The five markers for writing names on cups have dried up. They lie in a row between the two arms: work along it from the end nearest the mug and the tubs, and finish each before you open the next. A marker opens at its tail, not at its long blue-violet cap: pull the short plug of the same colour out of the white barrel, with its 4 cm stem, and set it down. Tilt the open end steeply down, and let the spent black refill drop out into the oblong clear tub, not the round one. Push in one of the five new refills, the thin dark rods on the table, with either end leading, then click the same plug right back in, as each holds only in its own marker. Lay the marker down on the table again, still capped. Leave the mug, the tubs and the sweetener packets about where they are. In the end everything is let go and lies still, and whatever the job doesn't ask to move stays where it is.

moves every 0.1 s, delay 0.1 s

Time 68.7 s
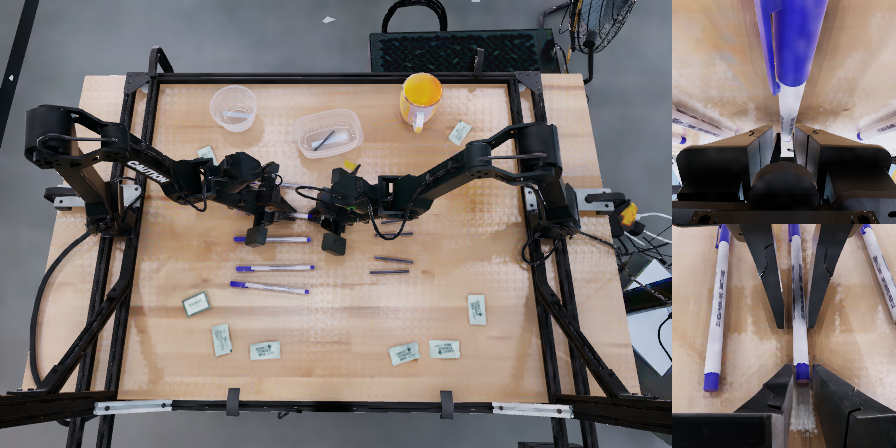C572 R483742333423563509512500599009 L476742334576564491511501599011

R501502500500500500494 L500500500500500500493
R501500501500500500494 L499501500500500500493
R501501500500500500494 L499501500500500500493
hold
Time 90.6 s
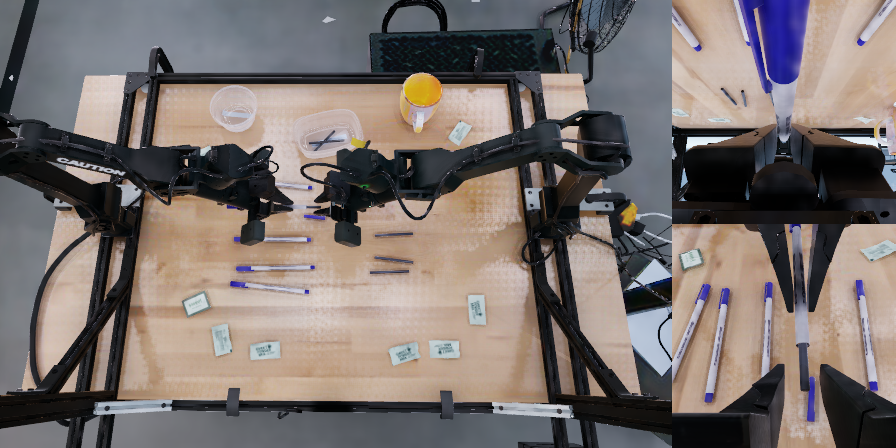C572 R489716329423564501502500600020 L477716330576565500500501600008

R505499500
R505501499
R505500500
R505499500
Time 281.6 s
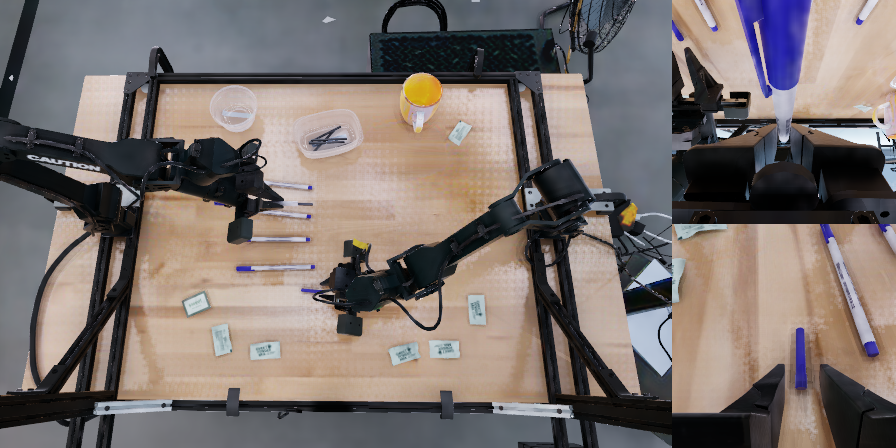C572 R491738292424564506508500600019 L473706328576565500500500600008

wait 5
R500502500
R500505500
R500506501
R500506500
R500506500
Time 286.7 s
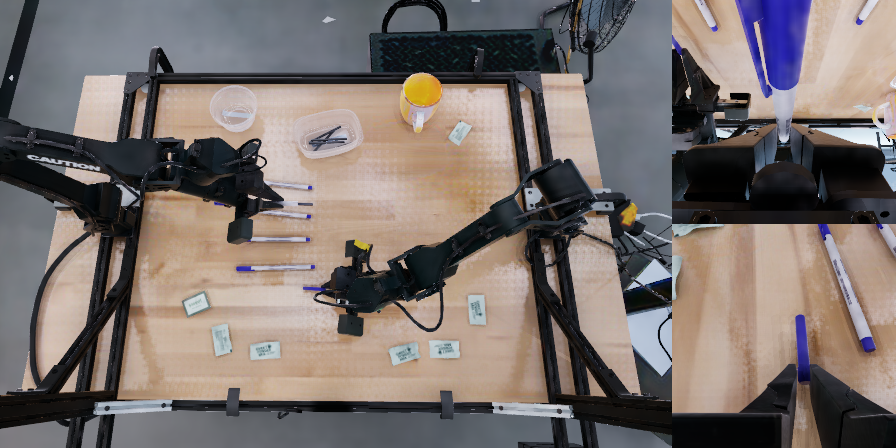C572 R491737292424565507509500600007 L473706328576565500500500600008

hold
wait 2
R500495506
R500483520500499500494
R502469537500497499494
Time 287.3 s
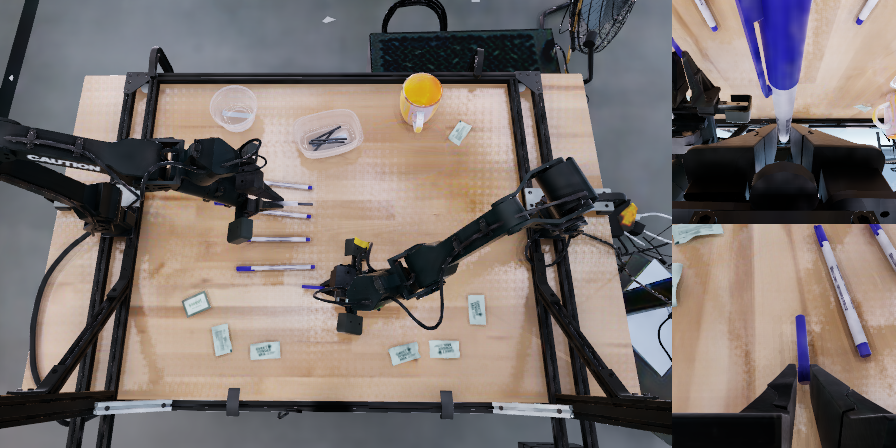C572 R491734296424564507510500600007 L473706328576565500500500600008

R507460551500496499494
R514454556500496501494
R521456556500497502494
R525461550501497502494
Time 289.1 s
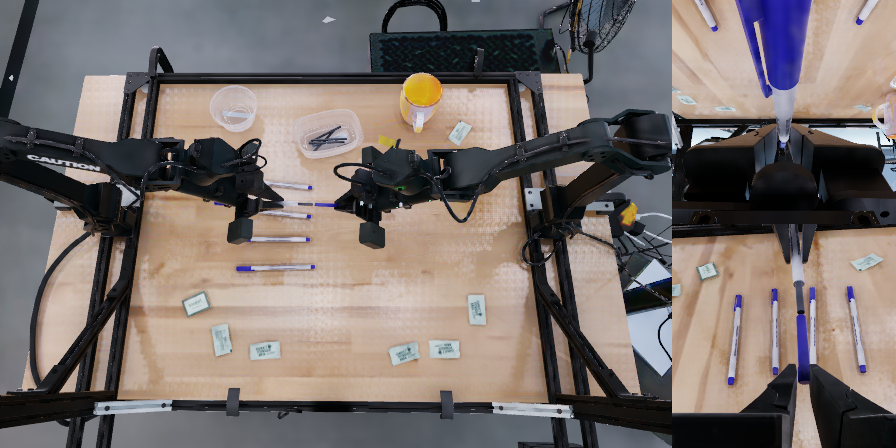C572 R498707327420560503504500600007 L473706328576565500500500600008

R495501500
R495500500
R495500500
R495500501
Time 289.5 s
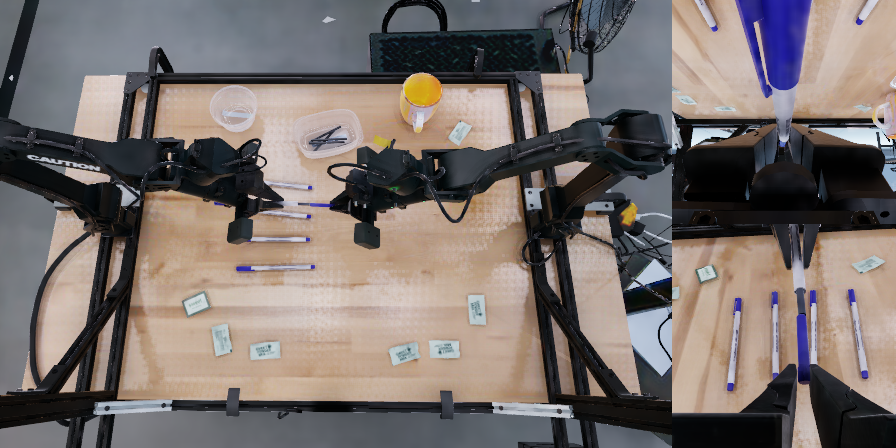C572 R496707327420560503504500600007 L473706328576565500500500600008

R495500501
R495500500
R495500500
R495501500
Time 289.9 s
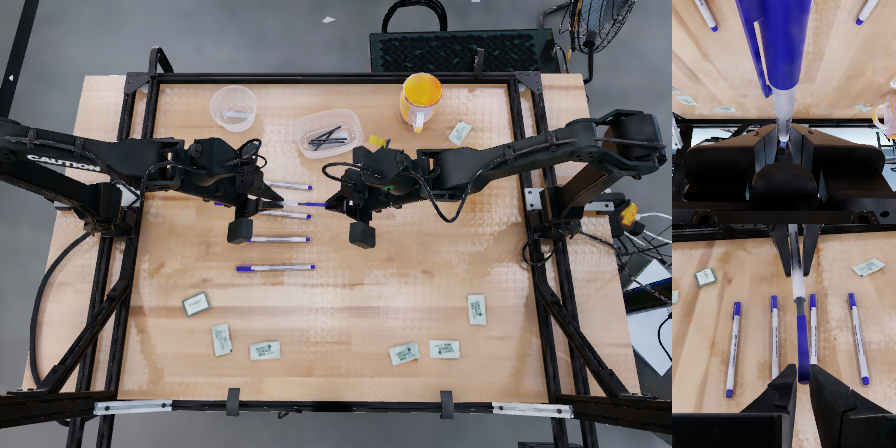C572 R494707327420560503504500600007 L473706328576565500500500600008

R495500501
R495500500
R497500500
hold
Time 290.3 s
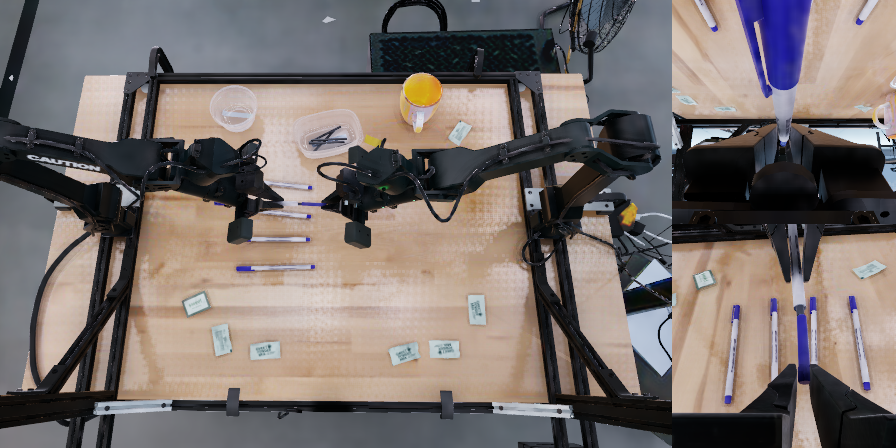C572 R492707327420560503504500600007 L473706328576565500500500600008

hold
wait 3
R498500500
R496500500
R496500500500499500494
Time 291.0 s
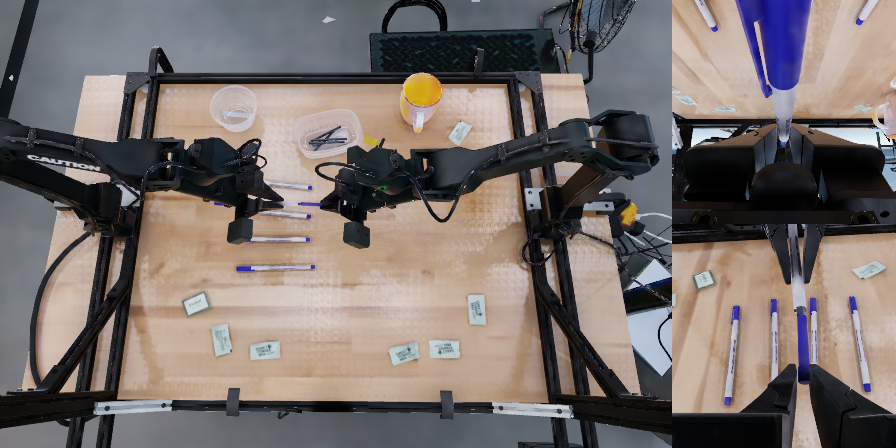C572 R491707327420560503504500600007 L473706328576565500500500600008

R496499500
R496500500
R497500500
hold
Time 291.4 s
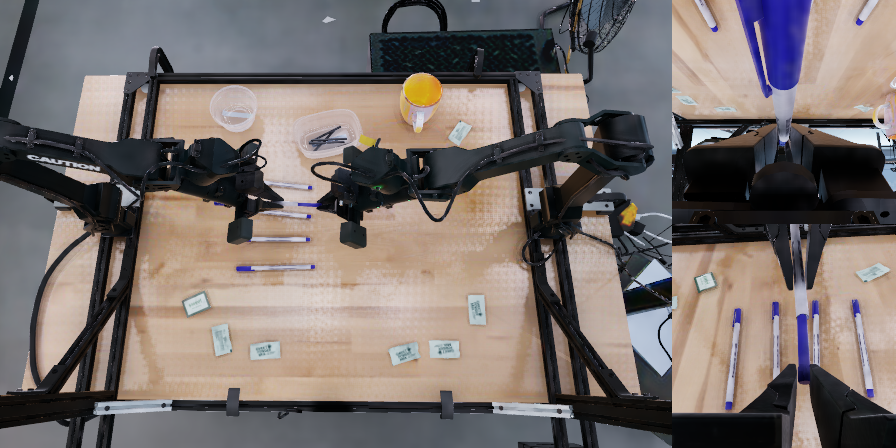C572 R490707327420560503503500600007 L473706328576565500500500600008

hold
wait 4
R494501500
R488500501
R485499500
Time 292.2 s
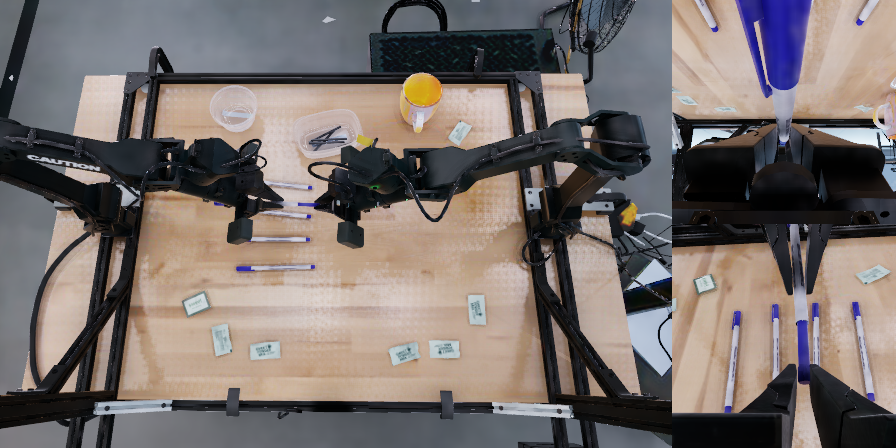C572 R487707327420560503503500600007 L473706327576565500500501600008

R487500500
R489499501
R492499501
R493499500
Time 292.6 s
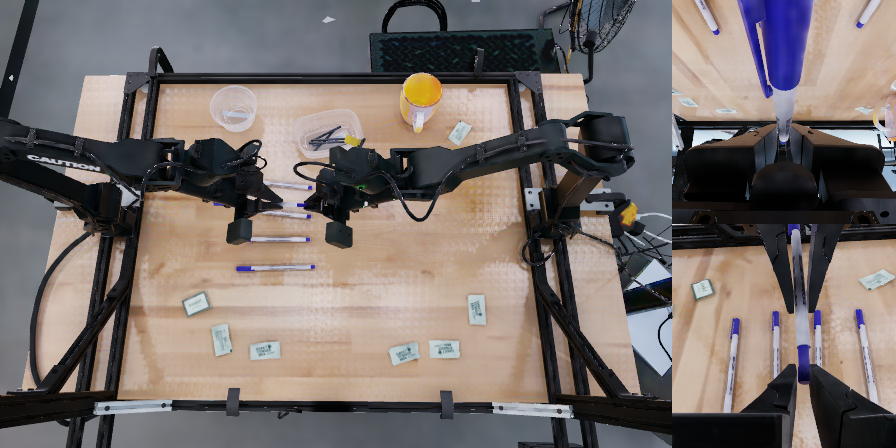C572 R483707327420561502503500600007 L473707327575566499500501600008

R493498500
R493499500
R493499500
R493499500
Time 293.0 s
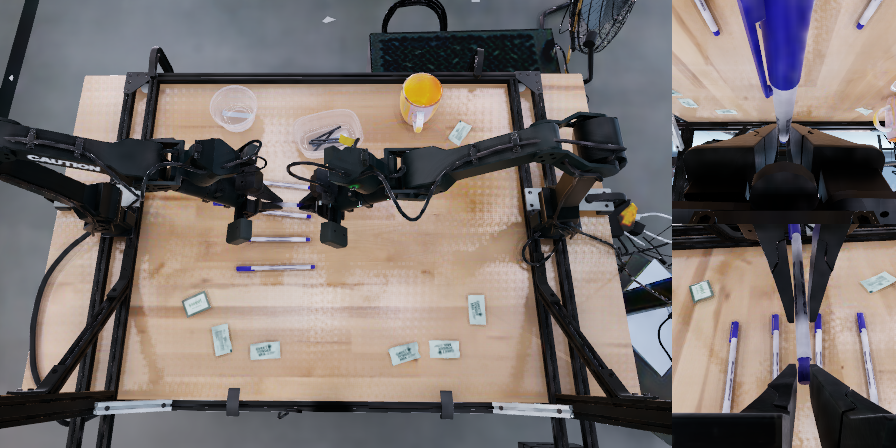C572 R481707327421561502503500600007 L472707327575566499500501600008

R495499500
R498498500
R498498500
R499498500
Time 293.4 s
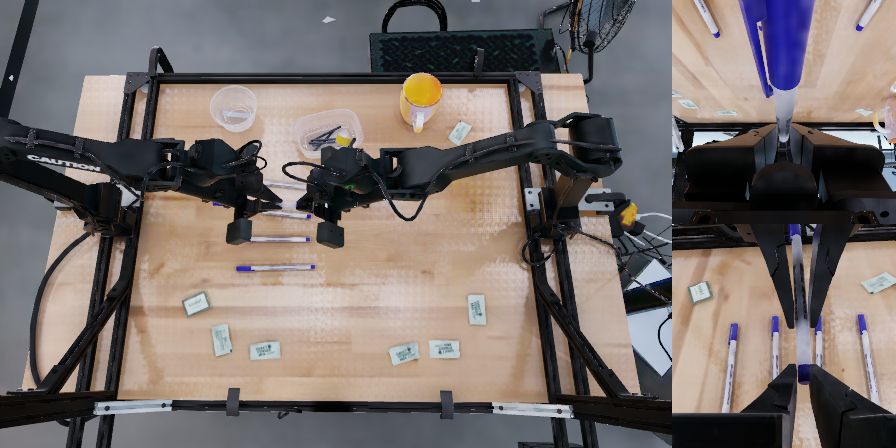C572 R480707327421561502503500600007 L472707327575567499500501600008

R501498500
R504499500
R504498500
R501500500500501501515
R500500500500501501515
R500500500500500500512
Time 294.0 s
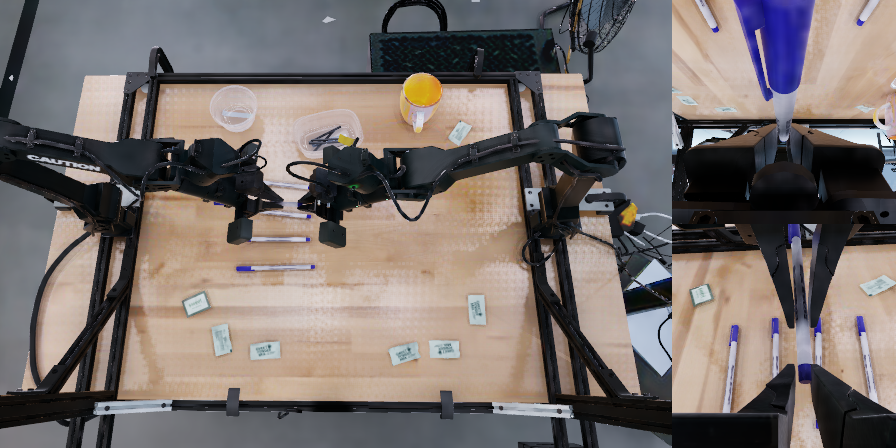C572 R481707327420560503503500600013 L473706327576565500500501600008

hold
hold
hold
hold
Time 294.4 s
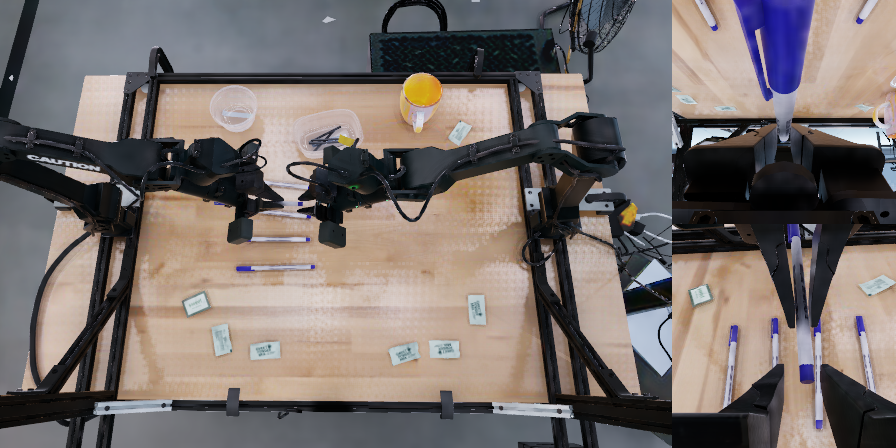C572 R481707327420560503503500600020 L473706328576565500500500600008

R503501500
R504499500
R505499501
R505498501
R505499500
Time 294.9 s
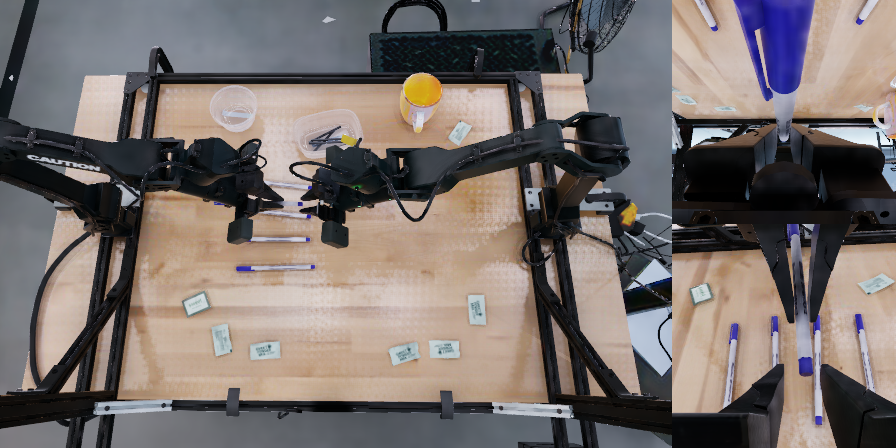C572 R483707327420560503503500600020 L473706328576565500500500600008

R505499500
R503499500
R503496499
R503491500
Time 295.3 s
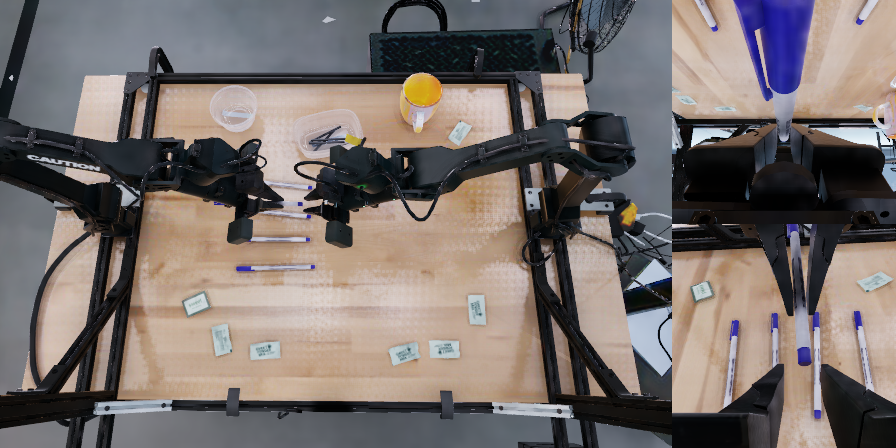C572 R484706327420560503503500600020 L473706328576565500500500600008

R503492501
R501496501
hold
hold
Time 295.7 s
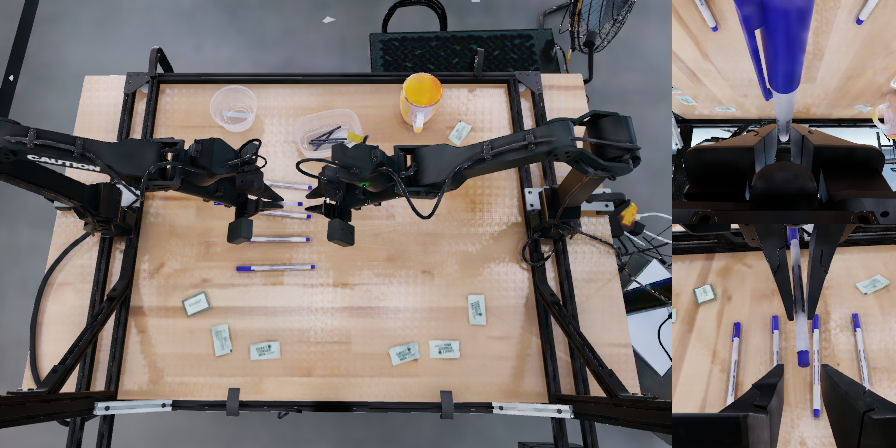C572 R485704327420560503503500600020 L473706328576565500500500600008

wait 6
L502504497
L507513487500501501493
L512525473500502501493
L513535461500503501493
L510542452500503500493
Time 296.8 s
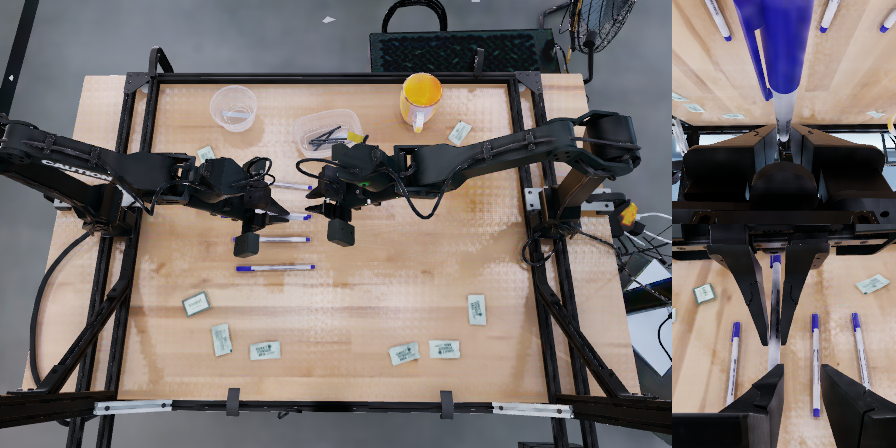C572 R485704327420560503503500600020 L477715318575566498503500600008

L504545448499503500493
L496545449499503500493
L491539456500503499493
L490531466500503499493
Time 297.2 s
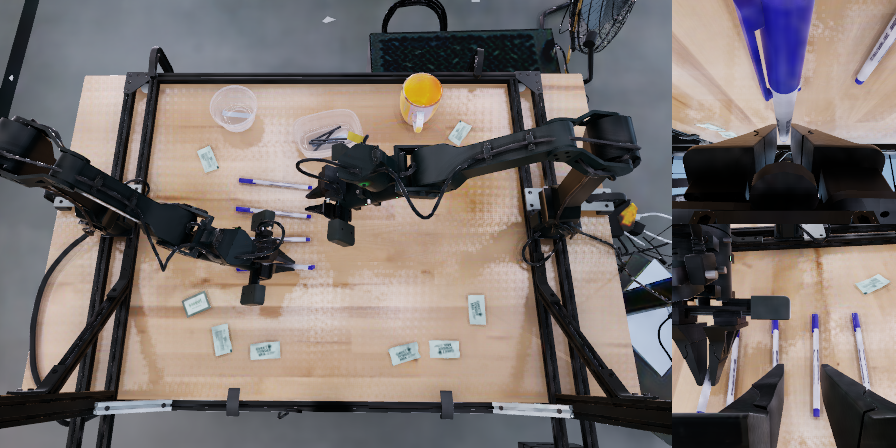C572 R485704327420560503503500600020 L476732298575566494507500600008

L493518479
L496508492
L499502499
hold
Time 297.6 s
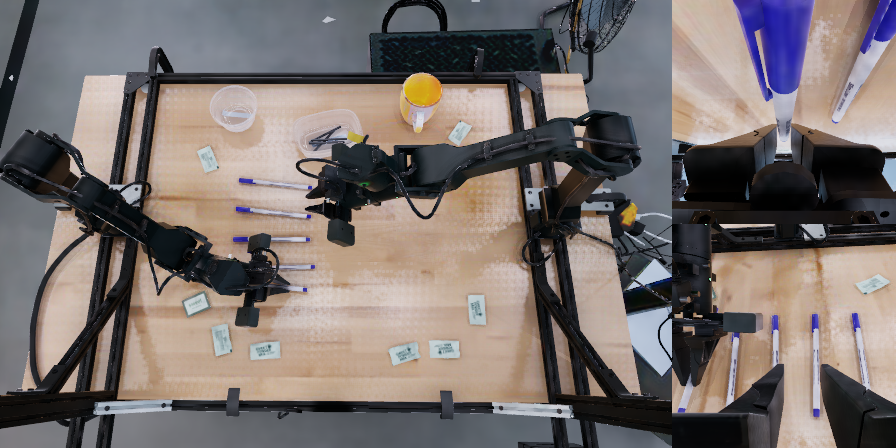C572 R485704327420560503503500600020 L474737293575565493509500600008

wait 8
L501504500
L501508499
L500509500
L500509500
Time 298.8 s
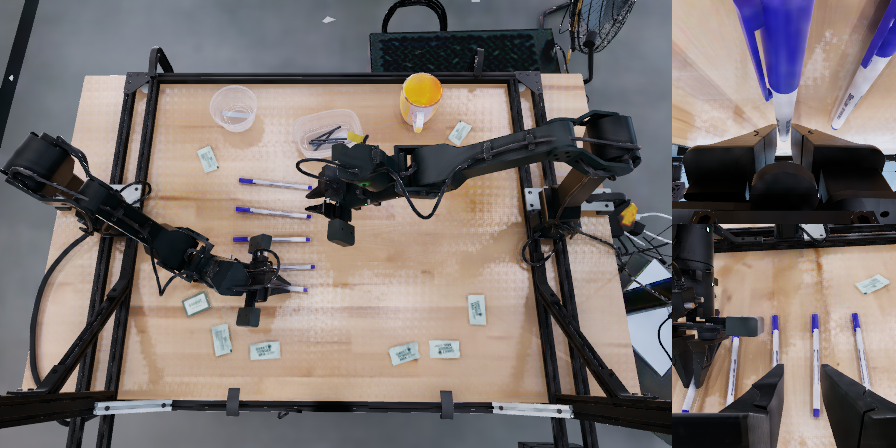C572 R485704327420560503503500600020 L475739293575565493509500600008

L500508501
L500506501
L500506500
L500503500
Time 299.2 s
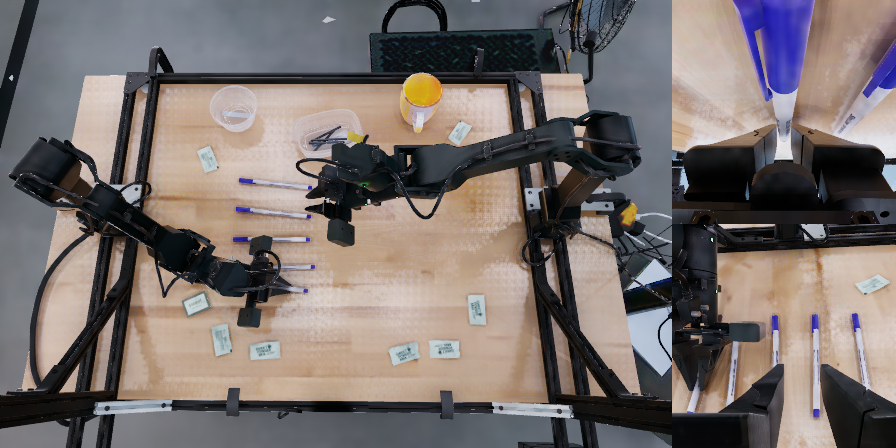C572 R485704327420560503503500600020 L475742293575565493509500600008

hold
hold
hold
L499501500500500500517
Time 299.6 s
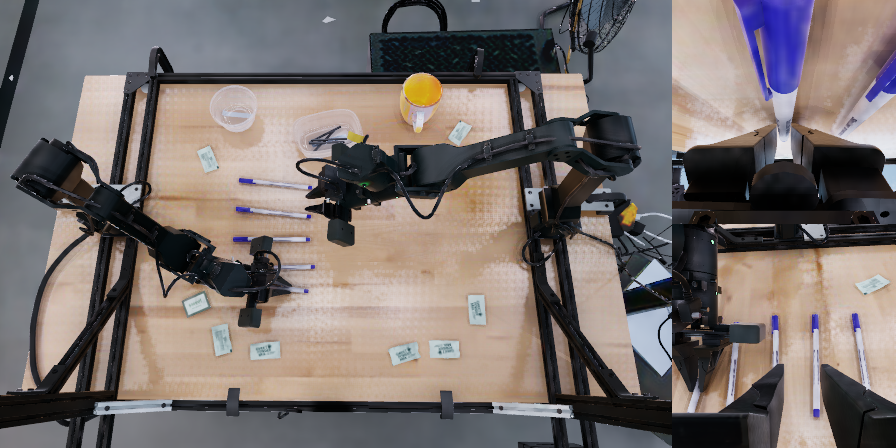C572 R485704327420560503503500600020 L475742293576565493509500600008

L499500500500500500517
L499501500500500500514
hold
hold
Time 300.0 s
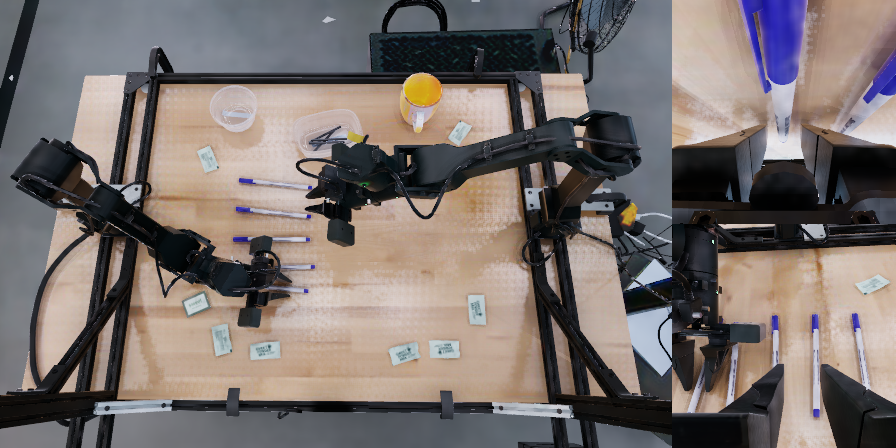C572 R485704327420560503503500600020 L475742294576565493509500600023

hold
hold
L500494500
L500488500
L500484500
